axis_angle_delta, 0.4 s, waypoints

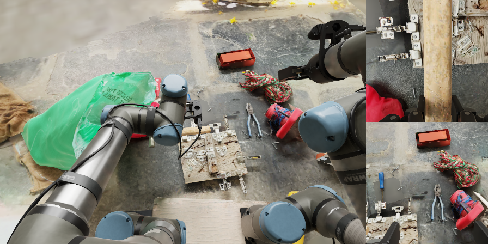R 378 -307 504, 49 1 -87, 2 -100 0, 88. L 355 60 217, 0 0 -100, -100 -5 0, 33. Camera -26 53 1012, 47 -3 -88, -6 -100 0

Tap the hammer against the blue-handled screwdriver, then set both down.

left position: -2.8 5.8 -3.7; rotation: 0.01 0.03 1.00 1.9; gripper: 0.0
